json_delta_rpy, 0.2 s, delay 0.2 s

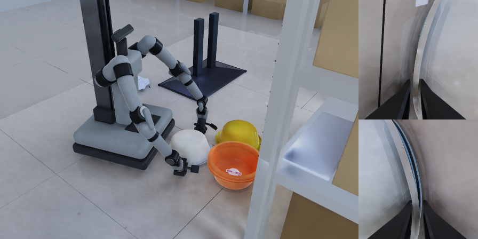R 382 -106 24, 5 75 -65, 8 -66 -75, 13. L 381 182 21, 8 -76 -64, -12 -64 76, 12. Camera 830 -1457 1333, -28 78 -56, 94 34 0

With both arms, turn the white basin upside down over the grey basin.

{"right": {"position": {"x": -0.4, "y": 0.0, "z": -0.5}, "rotation": {"roll": 0.3, "pitch": -0.2, "yaw": 0.0}, "grip": 0.30}, "left": {"position": {"x": -0.2, "y": 0.9, "z": -0.3}, "rotation": {"roll": 0.0, "pitch": 0.0, "yaw": -0.2}, "grip": 0.31}}
